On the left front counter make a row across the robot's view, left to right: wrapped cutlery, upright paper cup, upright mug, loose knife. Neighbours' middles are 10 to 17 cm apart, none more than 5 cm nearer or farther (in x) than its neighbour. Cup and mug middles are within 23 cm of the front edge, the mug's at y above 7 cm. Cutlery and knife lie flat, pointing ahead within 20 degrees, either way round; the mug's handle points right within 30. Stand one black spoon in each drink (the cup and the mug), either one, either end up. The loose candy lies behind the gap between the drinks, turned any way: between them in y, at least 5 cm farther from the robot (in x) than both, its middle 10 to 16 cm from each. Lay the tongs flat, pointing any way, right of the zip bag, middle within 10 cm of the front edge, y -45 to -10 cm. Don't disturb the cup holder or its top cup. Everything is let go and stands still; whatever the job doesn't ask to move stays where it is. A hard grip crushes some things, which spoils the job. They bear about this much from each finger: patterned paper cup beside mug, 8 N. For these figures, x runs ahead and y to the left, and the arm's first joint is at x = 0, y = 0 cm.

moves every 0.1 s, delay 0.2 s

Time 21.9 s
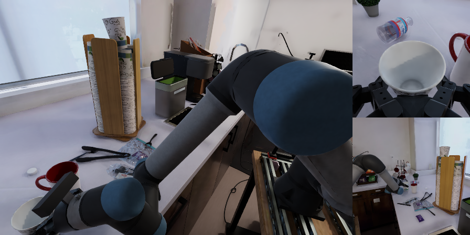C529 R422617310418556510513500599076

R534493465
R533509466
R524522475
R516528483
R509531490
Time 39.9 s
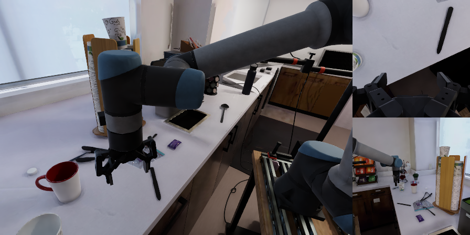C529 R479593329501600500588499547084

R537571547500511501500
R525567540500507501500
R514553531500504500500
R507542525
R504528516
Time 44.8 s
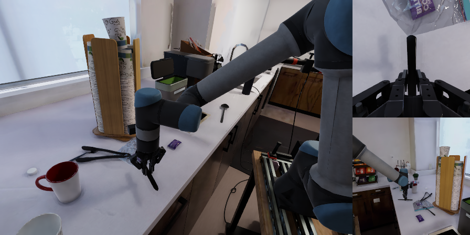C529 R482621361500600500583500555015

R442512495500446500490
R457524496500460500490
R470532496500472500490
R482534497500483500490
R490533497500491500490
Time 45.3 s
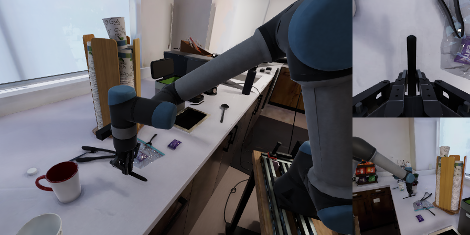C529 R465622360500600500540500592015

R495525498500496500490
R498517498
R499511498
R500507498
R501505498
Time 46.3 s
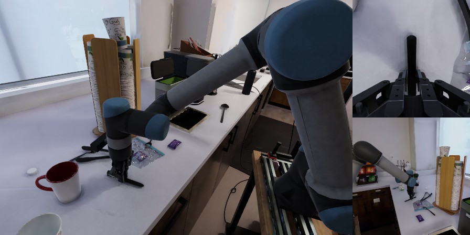C529 R461631360499600500530500595015

hold
hold
hold
R500499500500500500527
R500498500500500500527
R500488500500500500527
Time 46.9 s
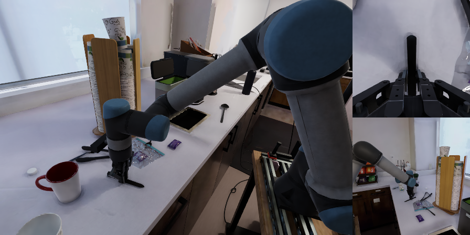C529 R461631360500600500530500595015

R500478500500500500527
R493456497499500500524
R485436493499500501509
R468422484497501502500
R452413475496502502500
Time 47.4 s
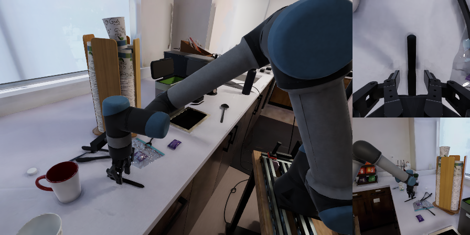C529 R462629359501600500530500595042

R443412469494502503500
R437414466494502503500
R438435470494502503500
R441456475495502502500
R453480484497501501500
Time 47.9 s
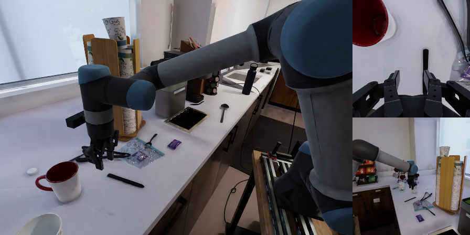C529 R450606353499600496531504595042

R464497491
R477503496
R486504498
R492503499
R496501500
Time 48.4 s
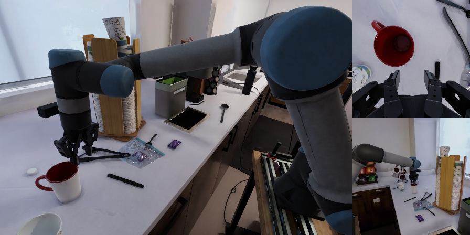C529 R435597348498600492533508594042

R498500500
hold
hold
hold
hold
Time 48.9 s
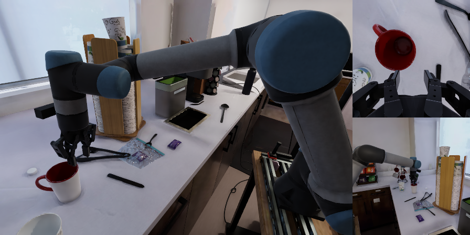C529 R433598348498600492533508594042

R494504503
R486508505
R477517508
R469525511
R473529510
R479532508
R487530506
R493527504
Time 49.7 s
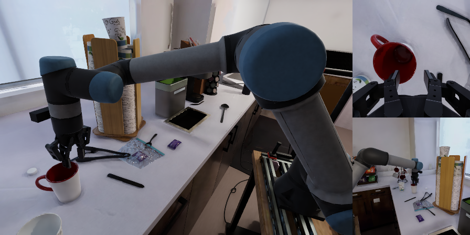C529 R427603350498600492532508594042

R496520503
R498513502
R500509502
R501506501
R501505501
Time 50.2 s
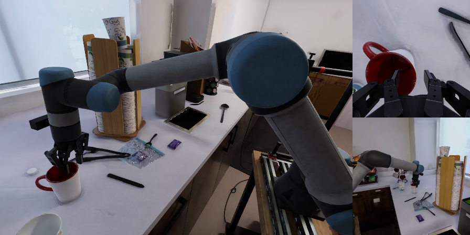C529 R424610350497600492532508594042

R501504501
R501502501
hold
hold
hold
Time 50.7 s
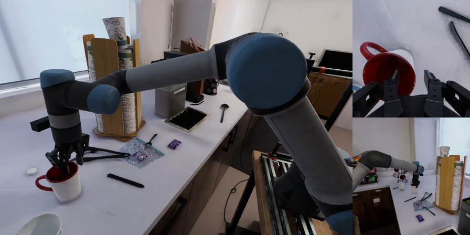C529 R425611351497600492533508594042

R500499500500500500460
R500499500500500500460
R500499500500500500460
hold
R499499500500500500466
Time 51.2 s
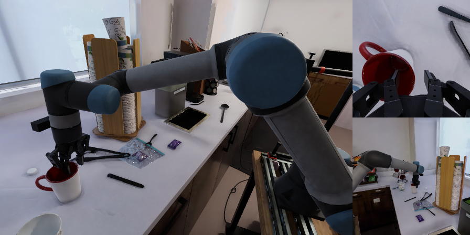C529 R425611351498600492533508594042

R499499500500500501480
R499499500500500501493
R499499500500500501493
R500499500500500500493
hold
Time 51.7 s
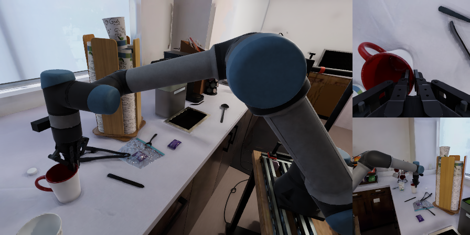C529 R425611351497600492533509594007

R500489500
R500479500
R504466495500511500493
R508454490501521499493
R515458483502537499493
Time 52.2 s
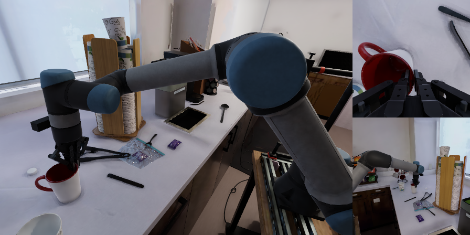C529 R425610351498600492533509594007

R520465477502549498493
R524476473503557498493
R527485470503562498493
R528491469503565499493
R529494468503566499493
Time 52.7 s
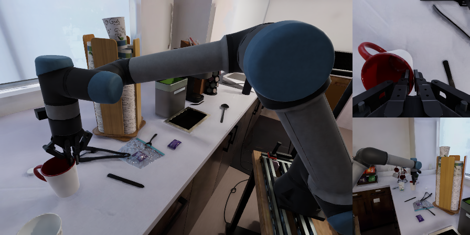C529 R429601347498600494561506579007

R529495468503566500493
R529496468502566501493
R529496468502566501493
R529496468502567502493
R529496468502567502493
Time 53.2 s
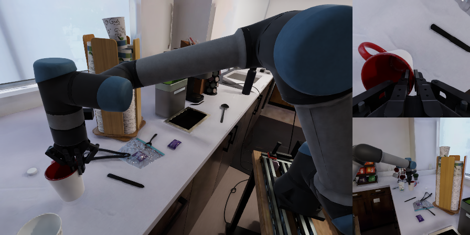C529 R438600337497600499599503516007

R529497468503567503493
R528498469503565503493
R528498470503563504493
R525504473502556504493
R522510475502551504493
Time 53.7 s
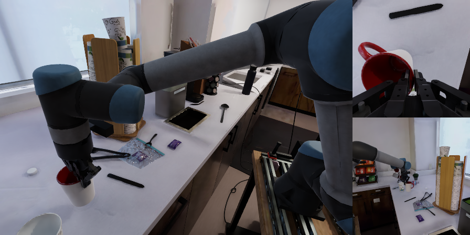C529 R447600327497600504586505449007

R517518481501537504493
R511526487501526503493
R507527492501515502493
R504526495500508502493
R502520497500504501493
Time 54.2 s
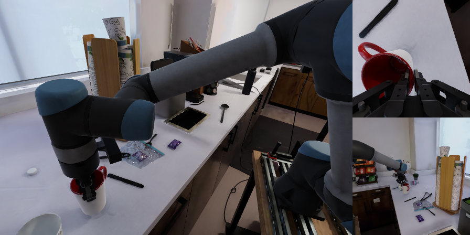C529 R453605321497600507553508415007

R501514498
R501508499
R501505499
R501503499
R500502499
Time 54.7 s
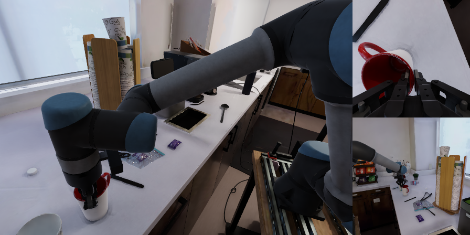C529 R453610320496600508548509413007

hold
hold
hold
hold
hold
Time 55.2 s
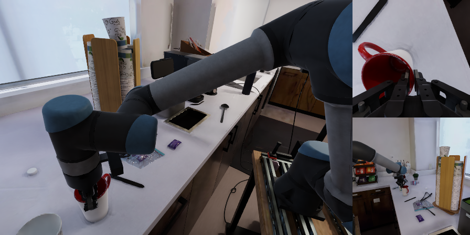C529 R453611320496600508548509413007

R500498500500500500529
R500498500500500500529
R500498500500500500529
R500499500500500500529
R500487500500500500524
R500476499500500500510
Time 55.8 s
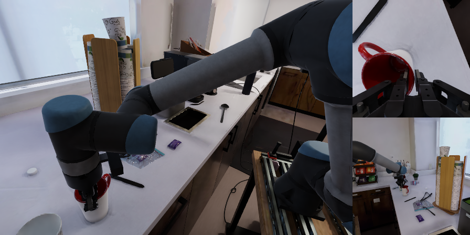C529 R453611320496600508548509413019

R496453506500501500500
R492434514501503501500
R479433539501506501500
R467438563502510501500
R456454584502513501500
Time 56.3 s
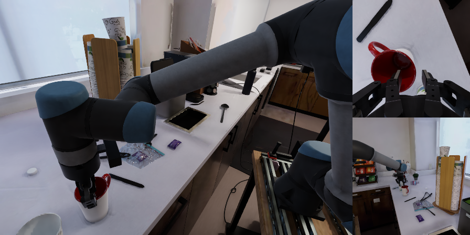C529 R453603321497600508547508412036

R448468599502515501500
R444484607503517501500
R443495611503517501500
R443513611503517501500
R445527609503516501500
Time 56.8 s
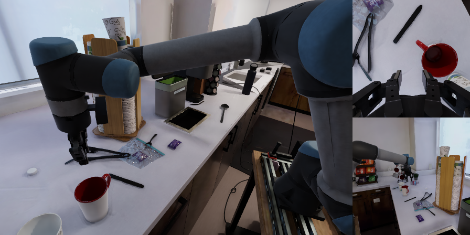C529 R440589345497599510536511407036

R454551594502513501500
R463569579501511501500
R478576559501507500500
R491577543501505500500
R501564528500503500500
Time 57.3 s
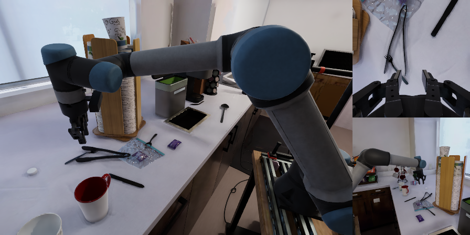C529 R424599374497599513521514403036

R508552518
R509536511
R507524506
R505515504
R504510502
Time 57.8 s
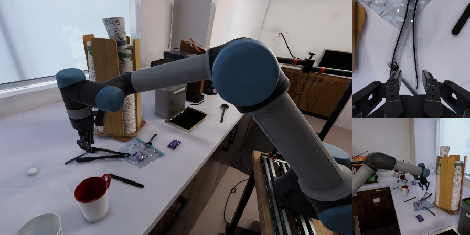C529 R424615383497599514518514403036

R503507502
R502506501
R502505501
R501503501
hold
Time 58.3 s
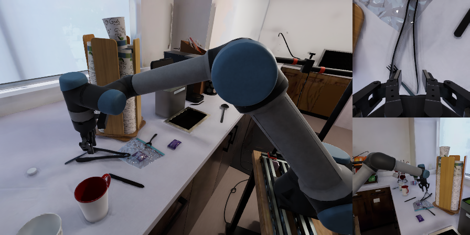C529 R424618383497599514518514403036

hold
hold
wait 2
R510506501501499500494
R520513502501498500494
R525523503501497500494
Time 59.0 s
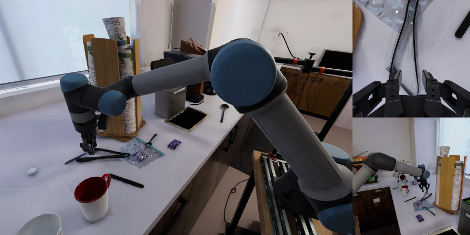C529 R425619384498599513518514403036

R527529504500496500490
R520529504
R513527503
R507518502
R503510501
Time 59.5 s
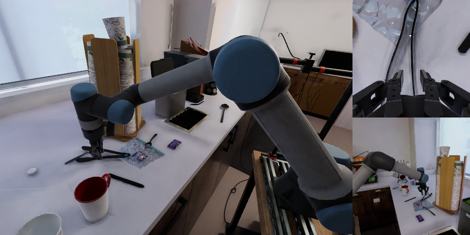C529 R431627384498599513521513403029

R502506500
R501503500
hold
hold
hold
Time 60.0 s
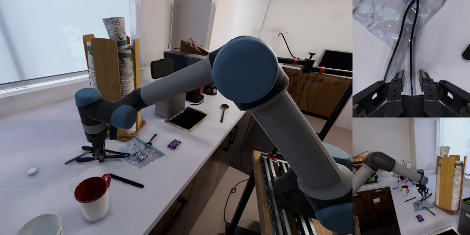C529 R433630385498599513522514403026

R500500500500500501474
R500500500500500501474
R500499500500500500474
hold
R499498500500500500482
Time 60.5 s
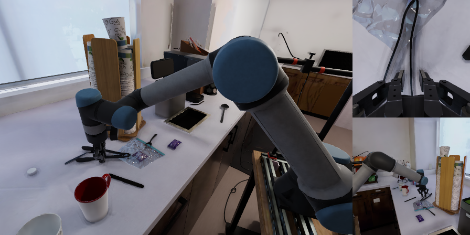C529 R433631385497599513522514403026

R499498500
R499498500
R499498500
R499498500
R499498501
R499498500
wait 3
R500488500
R500478500
R514464506500497500496
R529454512500494499496
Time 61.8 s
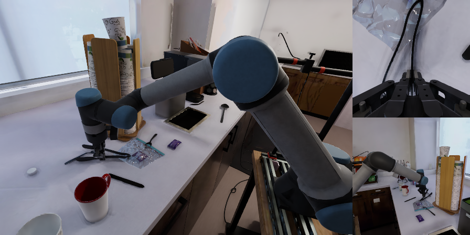C529 R433630385497599513522514403004

R556462523499488498496
R579474531498484497496
R596486538498480497496
R606495542497478497496
R612499543497476497496
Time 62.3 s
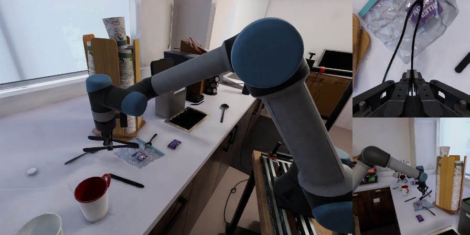C529 R443619389497599513530513405004

R614502544497476497496
R616502544497475497496
R616503544497475497496
R616503543497475497496
R616503543497475497496
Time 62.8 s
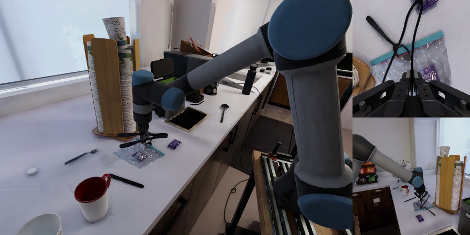C529 R476618403498600509552509415004

R616503543497475497496
R616503543496475497496
R616503543496475498496
R616504543496475498496
R613504541496476498496
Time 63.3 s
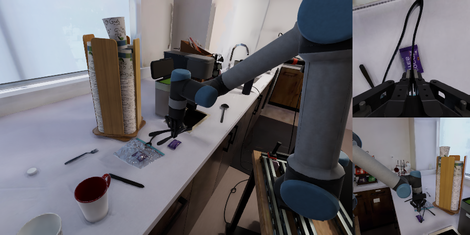C529 R511618417499600505573505431004

R611504540497476499496
R599509535497479499496
R588515531497481499496
R563524521498487499496
R542532513498491500496
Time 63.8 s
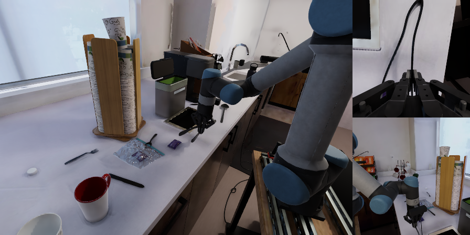C529 R544618430499600502587501451004

R525534506499495500496
R513534502
R507527499
R504519498
R503512497
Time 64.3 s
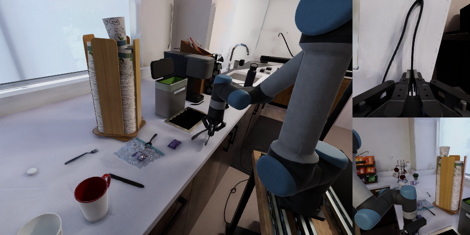C529 R556626435499600501592501460004

R502508497
R502506497
R501505497
R501504497
R501503498
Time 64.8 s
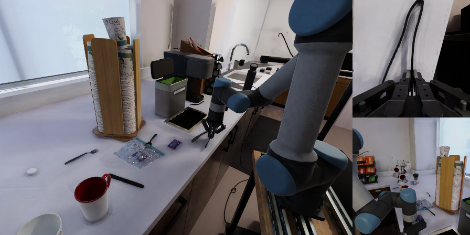C529 R557629435499600501592501460004

R501502499
R500500499
hold
hold
hold
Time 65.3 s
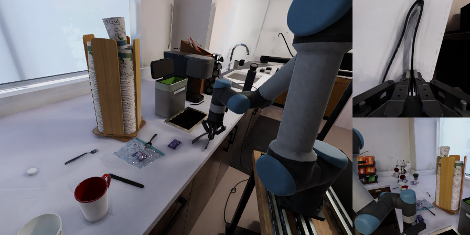C529 R557630434500600500592500460004

R500499501500500500540
R500499501500500500540
R500489501500500500540
R499480501500500500540
R490464497500501500540
R481452492501501500539
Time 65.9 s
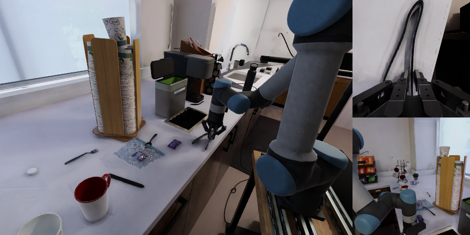C529 R557630434500600500592500460010

R458457480501503500525
R438465468501504500520
R421475459501505500517
R410483453500505500507
R405487450500506500500
